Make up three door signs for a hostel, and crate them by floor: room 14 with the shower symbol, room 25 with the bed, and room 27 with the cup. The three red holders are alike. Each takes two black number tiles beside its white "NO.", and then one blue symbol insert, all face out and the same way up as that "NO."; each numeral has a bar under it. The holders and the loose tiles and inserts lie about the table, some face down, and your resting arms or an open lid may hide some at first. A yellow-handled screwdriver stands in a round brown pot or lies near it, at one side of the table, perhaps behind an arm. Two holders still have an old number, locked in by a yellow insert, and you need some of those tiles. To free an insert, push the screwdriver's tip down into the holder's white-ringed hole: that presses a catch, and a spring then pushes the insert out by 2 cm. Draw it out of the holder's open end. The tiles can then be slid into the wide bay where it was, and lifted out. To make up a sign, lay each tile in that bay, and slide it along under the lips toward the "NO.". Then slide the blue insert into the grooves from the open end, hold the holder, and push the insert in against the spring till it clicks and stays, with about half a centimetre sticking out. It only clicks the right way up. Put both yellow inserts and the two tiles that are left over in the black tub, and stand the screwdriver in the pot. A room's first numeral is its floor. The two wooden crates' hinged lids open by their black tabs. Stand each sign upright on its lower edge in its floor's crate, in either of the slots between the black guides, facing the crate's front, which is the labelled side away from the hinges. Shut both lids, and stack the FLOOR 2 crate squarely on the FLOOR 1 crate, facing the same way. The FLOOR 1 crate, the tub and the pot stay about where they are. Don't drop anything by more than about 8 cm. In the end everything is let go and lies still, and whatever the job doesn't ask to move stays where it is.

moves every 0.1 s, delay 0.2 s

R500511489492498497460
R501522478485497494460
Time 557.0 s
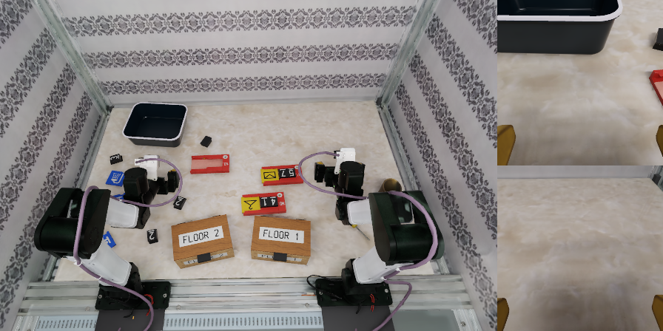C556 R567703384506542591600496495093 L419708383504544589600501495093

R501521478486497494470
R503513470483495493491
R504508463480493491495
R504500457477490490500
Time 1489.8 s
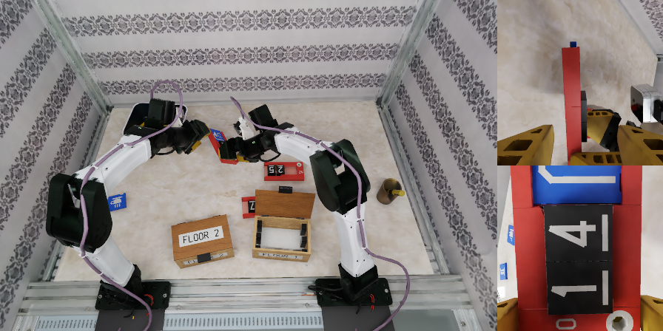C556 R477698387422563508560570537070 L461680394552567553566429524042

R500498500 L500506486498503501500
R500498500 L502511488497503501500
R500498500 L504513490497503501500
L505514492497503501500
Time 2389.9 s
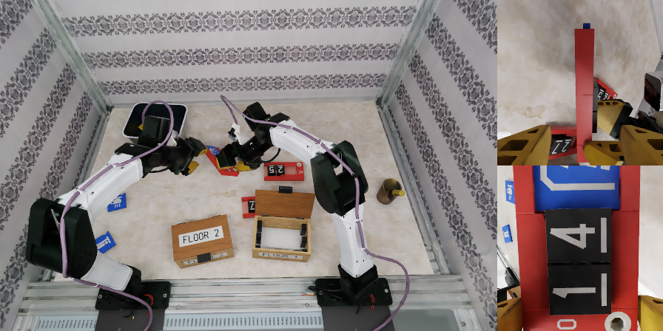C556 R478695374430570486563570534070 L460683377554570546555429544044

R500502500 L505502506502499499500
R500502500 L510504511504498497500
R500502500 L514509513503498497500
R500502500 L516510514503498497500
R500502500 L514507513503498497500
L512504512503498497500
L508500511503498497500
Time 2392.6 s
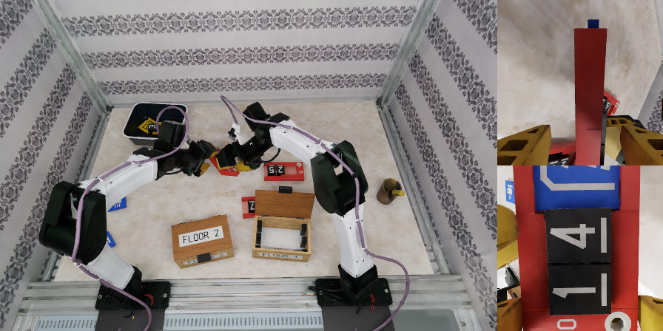C556 R478695374430570486563570534070 L467691381555569547553428544044

L500500500500500500481
L500500499499500501493
L500500499499500501493
L500500499499500501493
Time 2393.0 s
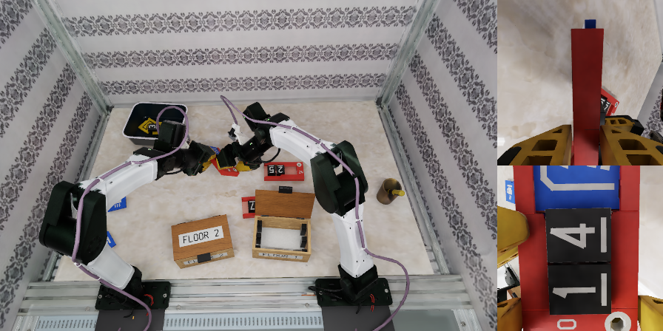C556 R478695374430570486563570534070 L467691381555569547553427544016

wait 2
R500501500500500500522
R501500500500500500522
R501500500500501500515 L500498501
R502502500 L501491504503501498490
R502502500 L502488506505501497490
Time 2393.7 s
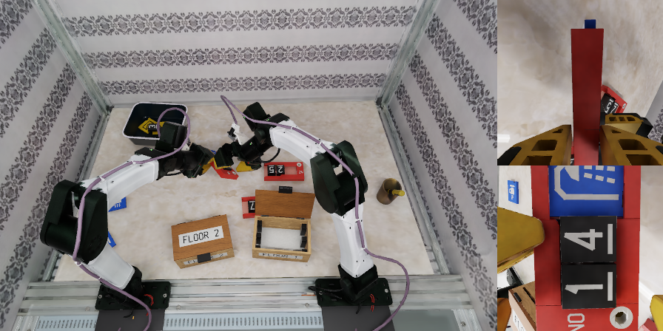C556 R478695374429569486562571535090 L466694380553572545555431547016

R503502499 L503488506505501497490
R512499496498500497500 L503488506505501497490
R521495494497499496500 L503488506505501497490
R528487494497499496500 L502489506504501497490
R532479496498499497500 L502491504504501498490
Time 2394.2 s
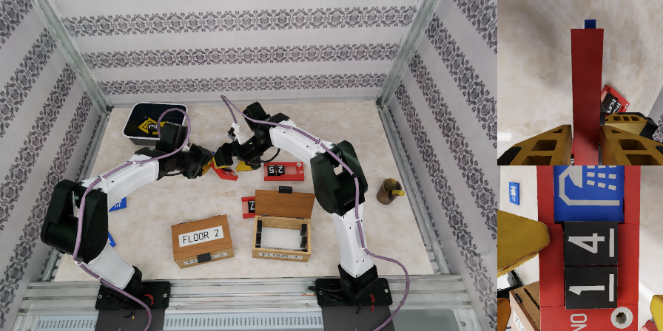C556 R478694374429569486562571534090 L466694380553573544555431547016

R529472497 L503493501502501498490
R522469496 L502495499
R516468495503498500500 L501497498
R513470496504498501500 L500497499
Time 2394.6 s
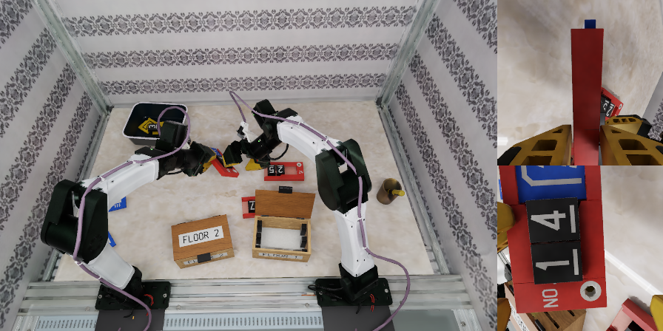C556 R486693376431571485565570531090 L467692381554570546554429545016

R511473496503498501500 L500497499
R506479495503498501500 L500498499
R502483493 L500498499
R499487491
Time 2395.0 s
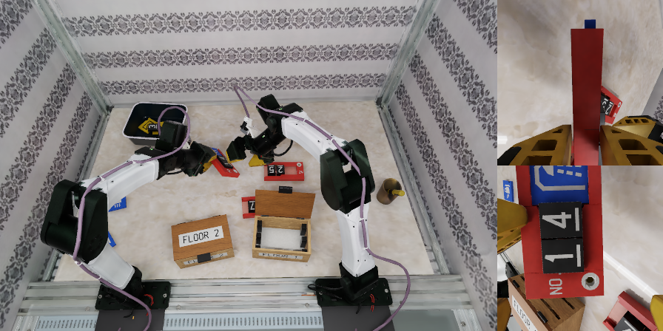C556 R488690377431571486564569533090 L467692381555570546554428544016

R498489491
R496491490
R496491490
R496491490
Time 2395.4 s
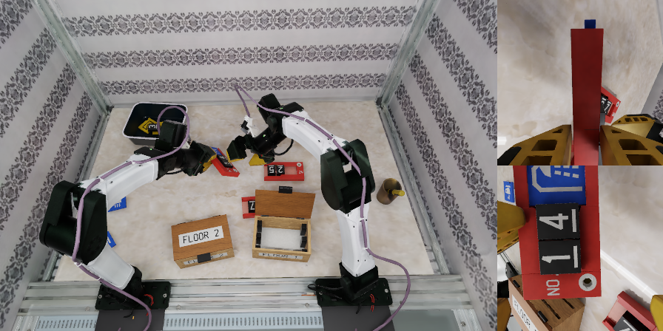C556 R488690376431571486564569533091 L467691381555570546554428544016

R499492491
R500492492
R501491492
R500490493
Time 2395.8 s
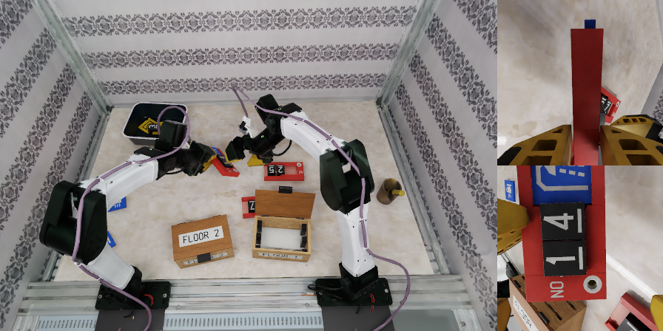C556 R487690376431571486564569533091 L467691381555570546554428544016

R500491494
R500493495
R501498497
R501502498
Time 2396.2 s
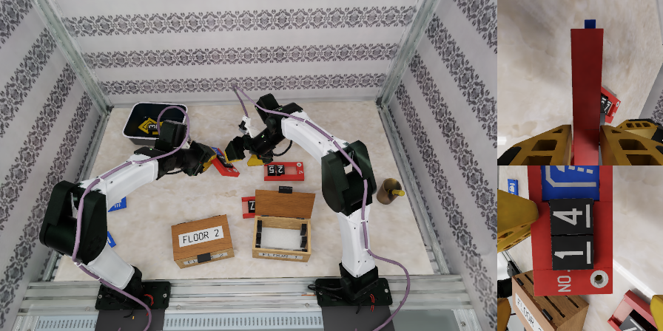C556 R487688375430570486563569535091 L467691381555570546554428544016

R501503499
R501503500
R501502500
R501502500
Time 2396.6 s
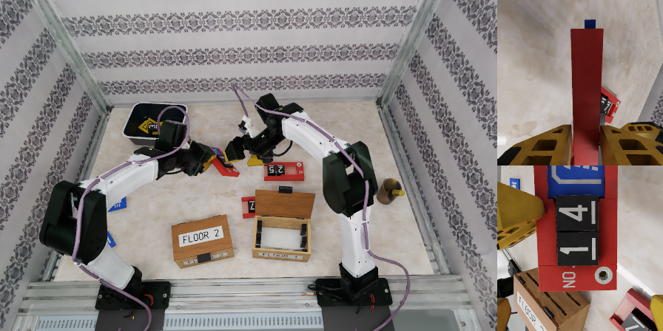C556 R487687374430570486563569535091 L467691381555570546554428544016

R501502500
R501502500
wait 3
R494504501499500500500
R487507502498500501500
R483511502
R481514502
R482517505499500502500
R485519507
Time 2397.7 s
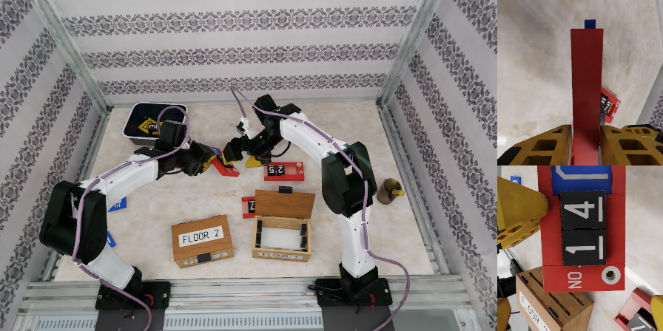C556 R484687372430570485563570534091 L467691381555570546554428544016

R489519507
R490520505
R490521503498499500500
R489522501
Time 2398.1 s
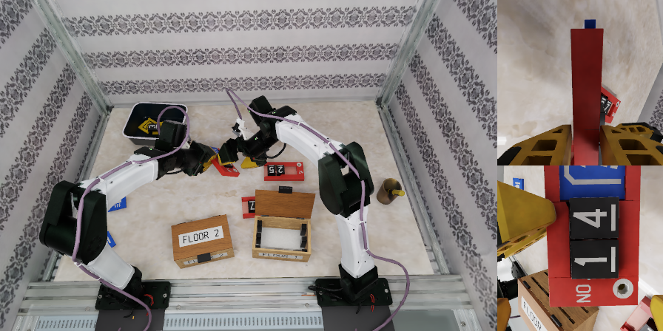C556 R482688373429569486562570534091 L467691381555570546554428544016

R489523501
R491520502
R494518504
R495517505
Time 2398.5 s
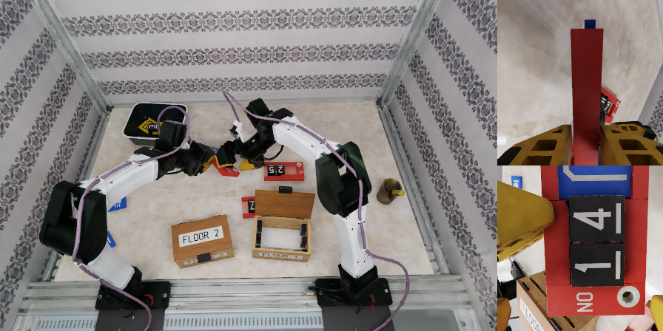C556 R480690372430570484562570534091 L467691381555570546554428544016

R496517505
R496517505
R496517504
R497515503
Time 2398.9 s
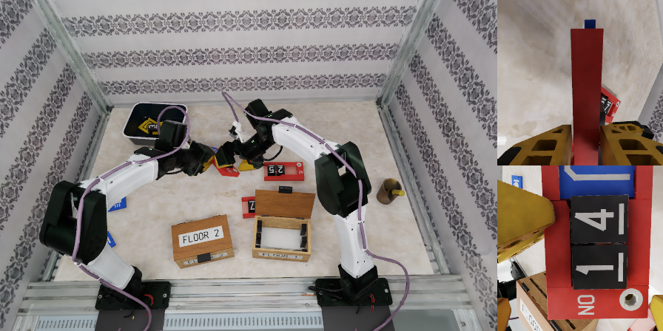C556 R479691372430569484562571534091 L467691381555570546554428544016

R498509502
R498502501
R499498501
R499497500
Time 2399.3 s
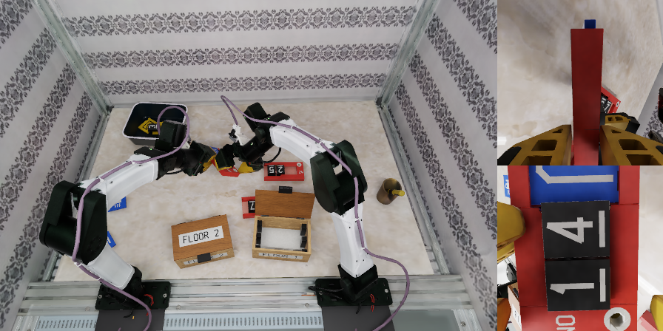C556 R479695373430570483563571533091 L467691381555570546554428544016

R499498499
R499498499
R499498499
hold
R500498500
hold
R500498500
hold
R500498500500500500469
R500498500500500500469
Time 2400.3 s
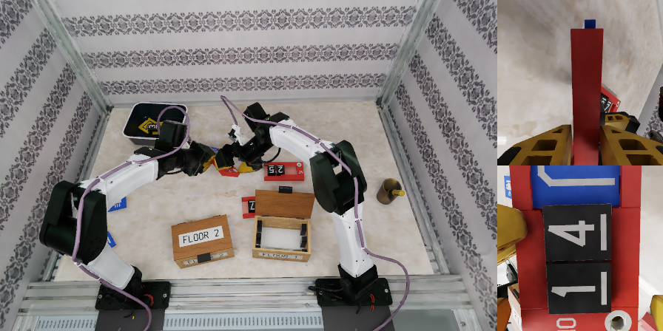C556 R479695373430570484563571533091 L467691381555570546554428544016

R500498500500500500484
R500498500500500500491
R500498500500500500490
R500498500500500500490
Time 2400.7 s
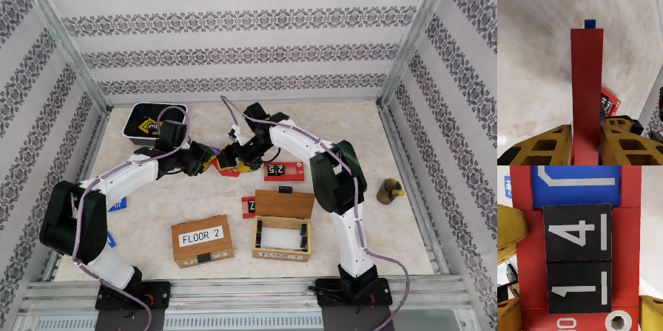C556 R479695373430570484563571533070 L467691381555570546554428544016

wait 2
L500500500500500500522
L499500500500500500522
L500500500500500500517
R499498501
R499498502
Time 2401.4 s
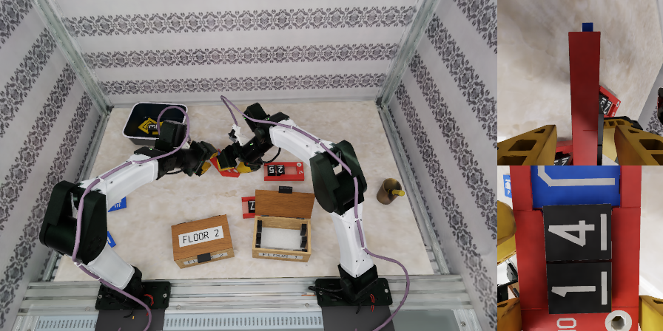C556 R479695372431570483563571532070 L467691381555570546554428544036

R499498502
R499498502 L493498493498501501500
R499498502 L486496485496501502500
R499498502 L479488478495501502500
R499499501 L476484475495501502500
L479486473494502502500
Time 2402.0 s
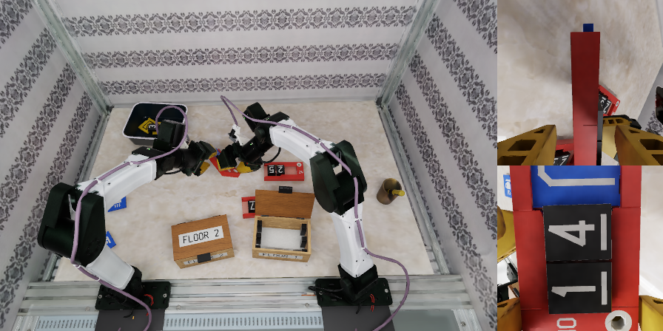C556 R479695372430570483563571533070 L465688380554570547553428545037

L487496478494503502500
L492497486494503502508
L494496493496503502508
L495491498497502501500
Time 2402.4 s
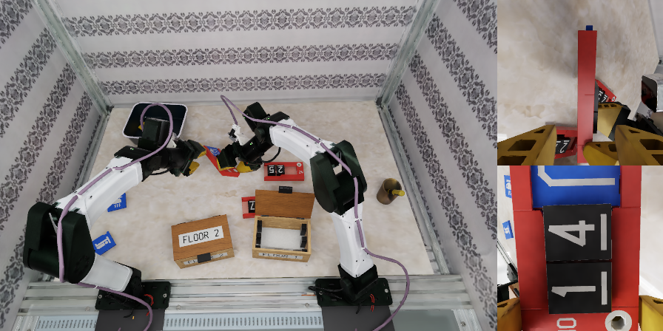C556 R479695372430570483563571533070 L460683375553571547553429547040

L497486502
L501490502
L504497501500503500500
L506504501499503500500
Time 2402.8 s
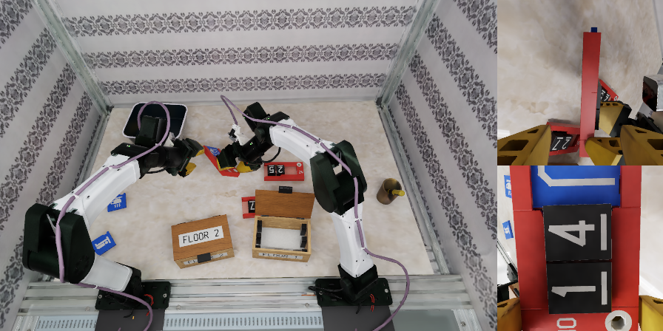C556 R479695372430570483563571533070 L458680376552572547553430548044

L508506502499503500500
L509508503499503500500
L508508504
L508508503
L507507503
L506507502
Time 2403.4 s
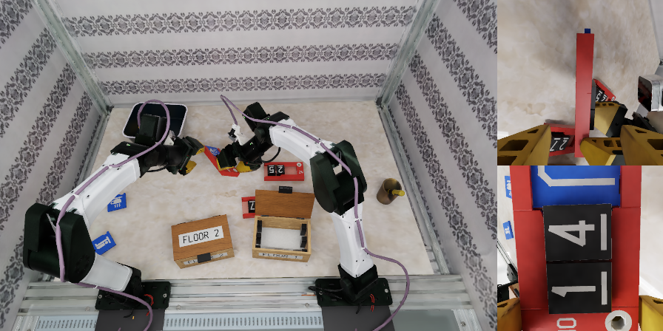C556 R479695373430570484563571533070 L458680376552571547553430547044

L506507502
L506507502
L505505502
L504501501
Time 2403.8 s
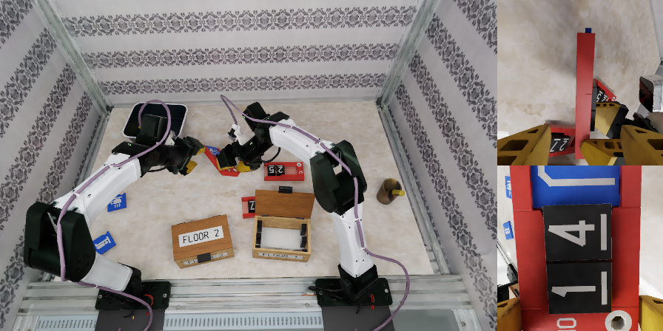C556 R478695373430570484563571533070 L459682376552572546554431548044

L503498501
L502496501
L502496501
L501497501
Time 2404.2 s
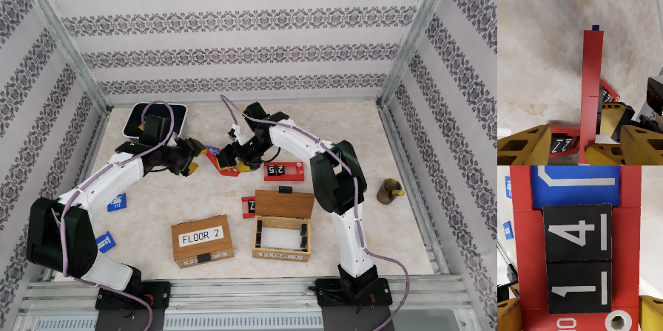C556 R478695373430570484563571533070 L460683376553572545554431548044

L501497501
hold
hold
hold
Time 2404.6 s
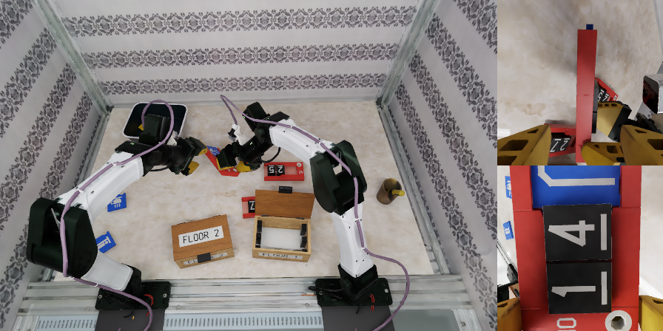C556 R478695373430570484563571533070 L460682377553572545554430547044

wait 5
L505503506503500499500
L511504511506500497500
L513510512505500497500
L511516509502499498500
L507522504
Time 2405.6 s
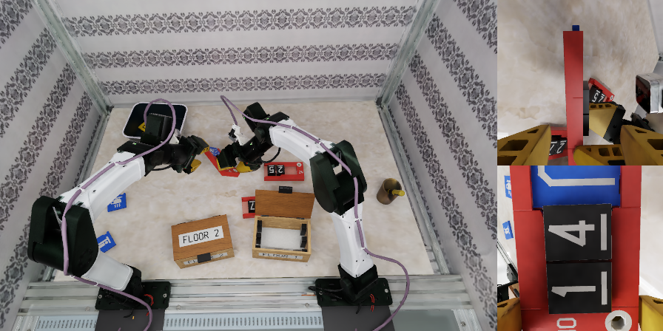C556 R479695373430570484563571533070 L463681379555569547554428543044

L505523501497498500500
L501520499497497500500
L499519499497497500500
L498519499496496501500
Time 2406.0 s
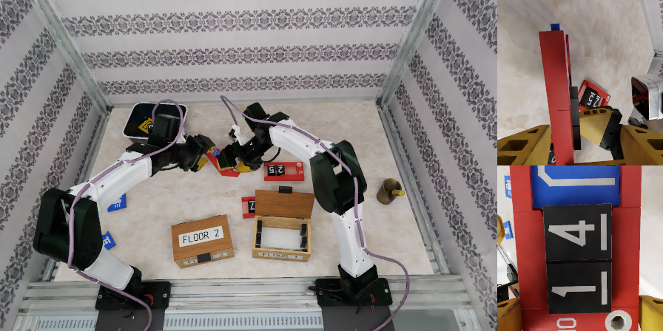C556 R479695373430570484563571533070 L467684381557567547554426540044

L499522498495497501500
L500523498495497502500
L498521498495496501500
L497517498496496501500
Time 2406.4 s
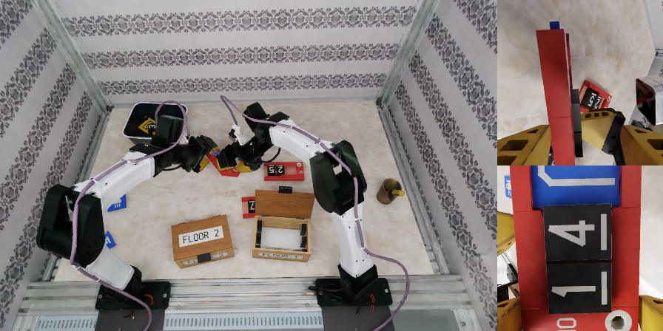C556 R479695373430570484563571533070 L468686382557567547554426540044

L496515498497496501500
R500498500 L496515497497496501500
R500498500 L496515497497496501500
R499498500 L495515497496496501500
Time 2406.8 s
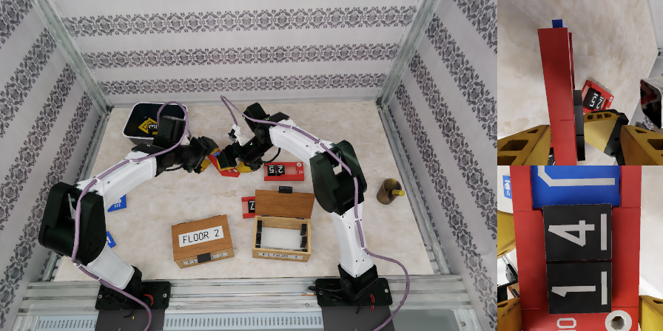C556 R479695373431570484563570533070 L468687382557568546554426540044

R499498500 L495515497496496502500
R499498500 L495515496496497502500
R499497500 L495514496496498502500
R498497499 L496512496496498502500
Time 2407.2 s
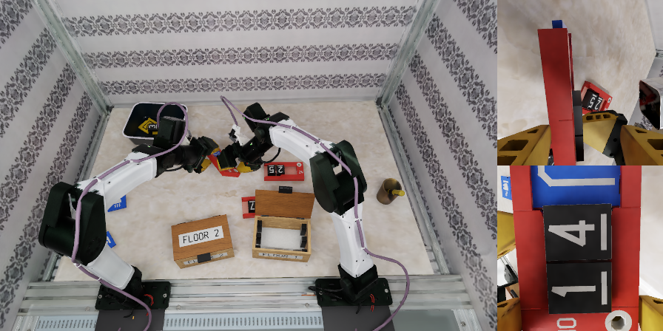C556 R479696373431571484564569533070 L468687382557567547553426541044

R499497500 L497504499
L498496501
L499495500
L499495500
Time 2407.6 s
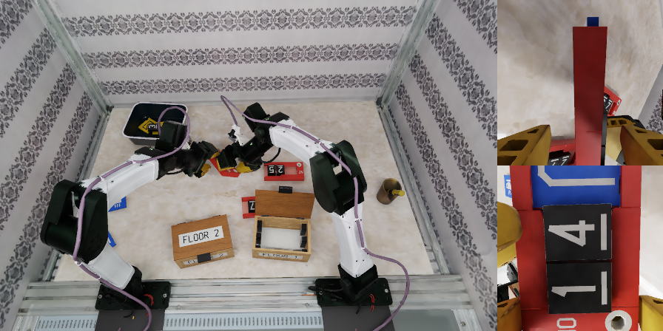C556 R479695372430570483563571533070 L468692381555570545554428545044

L500495500
L500495500
L500494501
L500494501
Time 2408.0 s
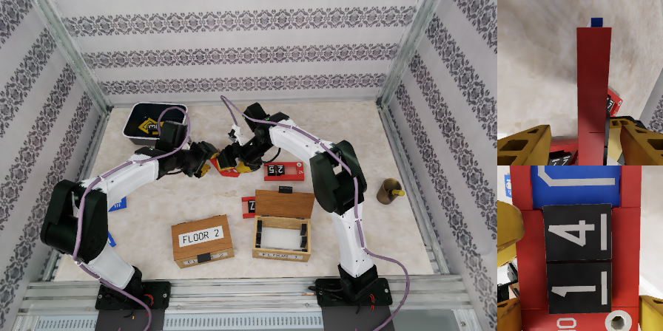C556 R479695372430569483563571533070 L467692380555571545554429545044

L500493502
L501493502
L501493502
L501493502
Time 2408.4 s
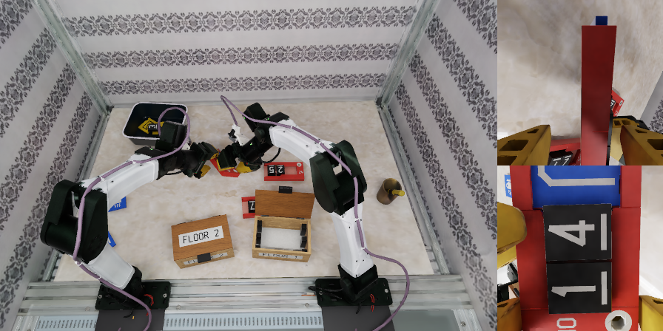C556 R479695372430569483562571533070 L467692380555571544554430546044

L501493502
L501494502
L501496501
L500498501
